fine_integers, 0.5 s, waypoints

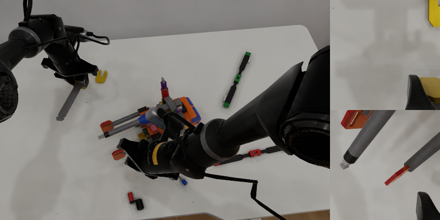R 263 64 94, 30 49 -82, -36 -74 -57, 20. L 527 202 66, 10 -9 -99, -33 -94 5, 30. Camera 19 24 718, 51 -6 -86, -11 -99 0
26311,6369,9358,-24793,5989,-2451,1961,52722,20244,6610,30251,-5025,1737,2953

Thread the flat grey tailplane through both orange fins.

27965,5484,9167,-21645,10485,-2682,2412,53053,19257,7596,31423,1436,2982,1904
